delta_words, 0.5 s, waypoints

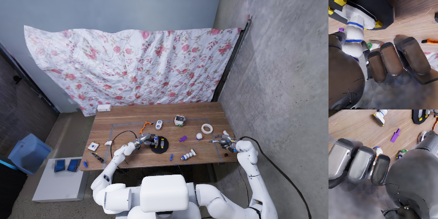R 381 995 522, -75 65 6, -57 -60 -56, 94, tips -57 -103 236, -63 -215 241, -20 -140 138, -1 -142 133, 16 -149 128. L -70 1212 642, 64 77 -3, 11 -5 99, 29, tips -85 143 212, -85 186 218, -43 152 124, -25 150 119, -8 162 111. Camera 1284, 1 76 65, 100 -1 0

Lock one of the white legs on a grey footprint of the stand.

R right 0 L left 6 down 2 away 2 cw 5 close 29t501500500i500501500
